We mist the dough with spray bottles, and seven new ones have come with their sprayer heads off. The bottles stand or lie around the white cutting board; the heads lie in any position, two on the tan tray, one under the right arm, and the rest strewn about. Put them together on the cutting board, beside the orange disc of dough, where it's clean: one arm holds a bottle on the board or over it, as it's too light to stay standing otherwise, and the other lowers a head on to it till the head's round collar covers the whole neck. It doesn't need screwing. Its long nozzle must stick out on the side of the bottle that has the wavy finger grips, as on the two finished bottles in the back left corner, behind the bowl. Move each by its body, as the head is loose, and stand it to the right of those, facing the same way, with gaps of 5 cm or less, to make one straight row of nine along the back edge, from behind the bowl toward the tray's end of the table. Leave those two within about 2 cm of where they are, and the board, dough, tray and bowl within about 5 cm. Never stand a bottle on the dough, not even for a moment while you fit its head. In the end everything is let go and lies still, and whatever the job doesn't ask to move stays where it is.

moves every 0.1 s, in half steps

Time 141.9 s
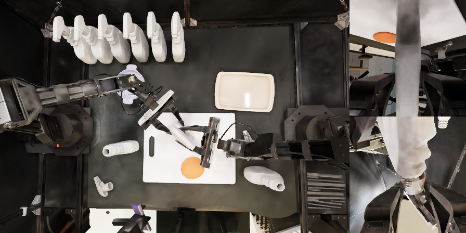C585 R498654247405479523477499403030 L499680249561550439429500430035

R506522509499502494490
R504524508497502493490
R504522508497502493490
R504516508497502493490
R504510508499502494490
R504504508
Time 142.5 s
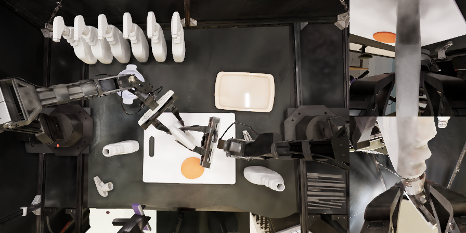C585 R498654247405479523477499403030 L499680249561550439429500430035

R504500508
R503498507
R504492508
R505490506
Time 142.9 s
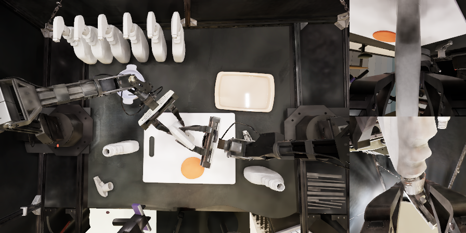C585 R498653247404482523477499403030 L499679249561550439429500429035

R505492506
R507488507
R507484507
R507478510
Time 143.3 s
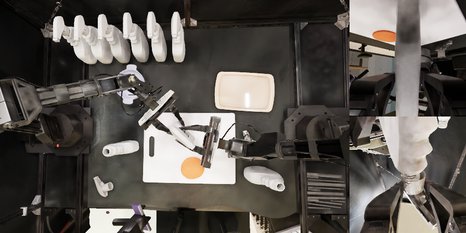C585 R498652247404483523477499403030 L499679249561549439429500429035

R507480510
R506492509
R505502506
R505508506
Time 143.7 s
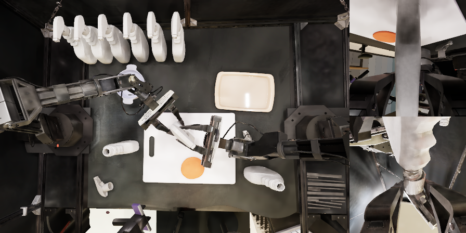C585 R498651247404482523476499403030 L499679249561550439429500430035

R504512508
R503514507
R504512505
R504512505
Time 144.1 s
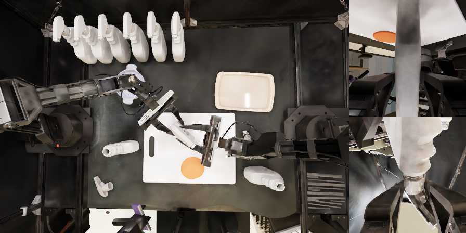C585 R498654248404482524476499403030 L499680249561550439429500430035

R504514505
R504514505
R504514505
R504514505
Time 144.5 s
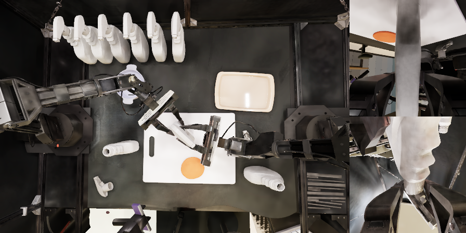C585 R498656248404482524476499403030 L499680249561550438429500430035

R504514505
R504506505
R505504504
R504504505
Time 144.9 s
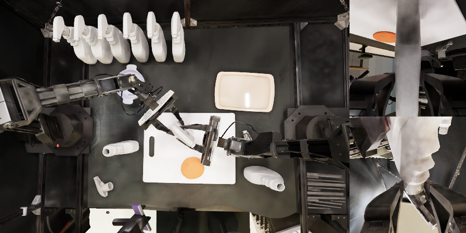C585 R498657248405482524476499403030 L499680249561550439429500430035

R504504505
R505504504
R504504505
R503502502
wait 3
R500500503500500497519
R500500503500500497519
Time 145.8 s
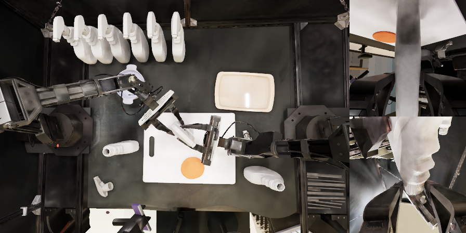C585 R499658248404483524476499403038 L499680249561550439429500429035

R500498503500500500516
R498492499
R499492494
R499494494
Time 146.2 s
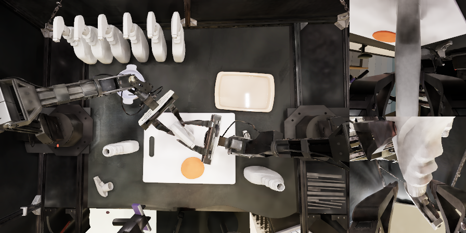C585 R499658249404483524476499403047 L499679249561550439429500429035

R499494494
R499496494 L498502499500500500515
R500496497 L498500499500500500515
L499500502500500500513
hold
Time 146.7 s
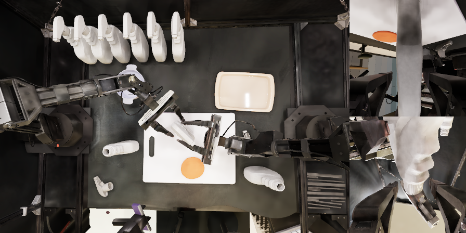C585 R499658249404483524476499403047 L499679249561550439429500429049

hold
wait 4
R519504494 L486490512
R537506490 L472480524
R559514486501502496510 L461470541
